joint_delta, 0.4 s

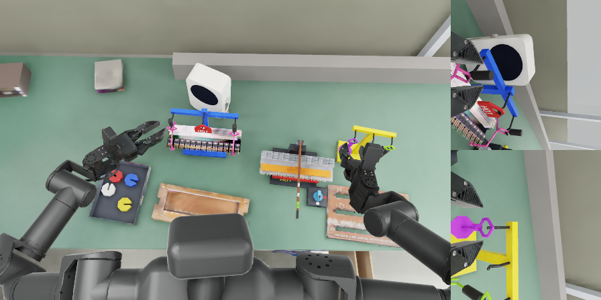R joints -39 -102 75 -126 -96 -11 -33, 457 -472 203, 81 -16 -56, -19 -98 0, 46. L joints -6 59 -22 -107 50 4 -24, 513 184 223, 64 -74 -20, -76 -66 2, 31. Camera 0 -30 1278, 38 -1 -92, 1 -100 1

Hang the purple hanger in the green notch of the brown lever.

R498519494521501508502501 L500500500500500500500501
